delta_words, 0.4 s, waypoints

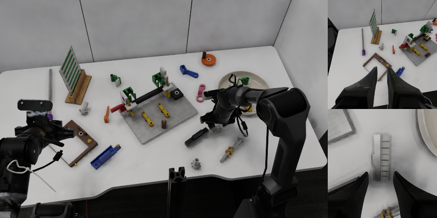R 198 1008 630, -4 99 15, 98 0 21, 45. L -289 745 462, 2 69 72, 100 0 -3, 16. Camera 1039, 0 82 57, 100 0 0

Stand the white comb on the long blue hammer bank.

R right 2 down 18 near 1 tipnear 1 tipright 1 close 1 L right 0 close 1
